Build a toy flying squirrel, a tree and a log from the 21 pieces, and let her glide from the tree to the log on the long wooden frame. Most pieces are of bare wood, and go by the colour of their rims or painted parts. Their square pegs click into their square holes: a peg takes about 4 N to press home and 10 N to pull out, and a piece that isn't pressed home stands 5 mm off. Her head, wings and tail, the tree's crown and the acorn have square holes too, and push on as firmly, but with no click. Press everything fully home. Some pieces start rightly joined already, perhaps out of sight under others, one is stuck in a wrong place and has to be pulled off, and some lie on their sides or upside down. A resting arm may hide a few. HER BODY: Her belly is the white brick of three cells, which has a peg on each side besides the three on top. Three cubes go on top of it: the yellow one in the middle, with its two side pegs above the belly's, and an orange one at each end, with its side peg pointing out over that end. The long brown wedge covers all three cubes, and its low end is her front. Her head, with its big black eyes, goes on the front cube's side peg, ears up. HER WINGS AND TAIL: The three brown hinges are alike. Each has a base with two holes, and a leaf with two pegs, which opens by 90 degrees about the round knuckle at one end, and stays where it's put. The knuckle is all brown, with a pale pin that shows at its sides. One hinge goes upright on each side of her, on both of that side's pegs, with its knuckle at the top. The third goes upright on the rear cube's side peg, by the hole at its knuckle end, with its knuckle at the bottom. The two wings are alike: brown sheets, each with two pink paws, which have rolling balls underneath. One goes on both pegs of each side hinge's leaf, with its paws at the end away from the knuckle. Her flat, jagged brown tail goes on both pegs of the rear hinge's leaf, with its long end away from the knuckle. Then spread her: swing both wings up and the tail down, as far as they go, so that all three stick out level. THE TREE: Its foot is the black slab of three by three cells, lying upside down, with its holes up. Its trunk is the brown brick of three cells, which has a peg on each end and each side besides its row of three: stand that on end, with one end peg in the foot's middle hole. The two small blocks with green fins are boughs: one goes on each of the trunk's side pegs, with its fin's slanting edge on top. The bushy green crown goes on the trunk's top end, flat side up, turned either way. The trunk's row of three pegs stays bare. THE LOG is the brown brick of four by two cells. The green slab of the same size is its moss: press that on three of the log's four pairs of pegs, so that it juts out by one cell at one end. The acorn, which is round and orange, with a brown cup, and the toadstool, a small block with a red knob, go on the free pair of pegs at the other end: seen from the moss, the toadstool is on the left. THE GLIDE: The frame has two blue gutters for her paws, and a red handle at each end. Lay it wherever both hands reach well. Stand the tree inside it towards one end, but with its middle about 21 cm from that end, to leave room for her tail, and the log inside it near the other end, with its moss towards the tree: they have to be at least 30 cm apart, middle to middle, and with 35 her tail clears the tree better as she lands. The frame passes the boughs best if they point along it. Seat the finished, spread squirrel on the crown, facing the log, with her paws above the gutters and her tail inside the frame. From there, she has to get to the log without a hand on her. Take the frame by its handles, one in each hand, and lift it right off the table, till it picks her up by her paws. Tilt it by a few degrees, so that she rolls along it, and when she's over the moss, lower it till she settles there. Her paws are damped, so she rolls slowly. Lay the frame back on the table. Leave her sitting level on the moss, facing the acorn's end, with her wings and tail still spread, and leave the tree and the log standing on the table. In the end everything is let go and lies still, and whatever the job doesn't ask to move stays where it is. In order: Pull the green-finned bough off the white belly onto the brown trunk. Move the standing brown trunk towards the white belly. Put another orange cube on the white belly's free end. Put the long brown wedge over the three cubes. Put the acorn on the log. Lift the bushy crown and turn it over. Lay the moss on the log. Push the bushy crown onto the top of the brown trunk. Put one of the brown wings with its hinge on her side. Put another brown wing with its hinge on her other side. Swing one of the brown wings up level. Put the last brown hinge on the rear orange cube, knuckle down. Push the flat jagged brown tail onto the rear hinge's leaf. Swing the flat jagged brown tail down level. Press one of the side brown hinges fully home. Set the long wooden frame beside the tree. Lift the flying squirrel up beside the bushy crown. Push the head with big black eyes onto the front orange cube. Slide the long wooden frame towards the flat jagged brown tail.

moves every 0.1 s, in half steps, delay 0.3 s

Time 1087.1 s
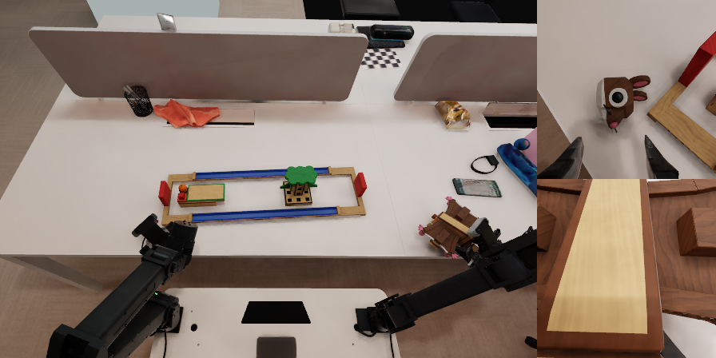C558 R657724330454571554576500565049 L414712328439558553564497577049

R500504506
R501502504
hold
hold
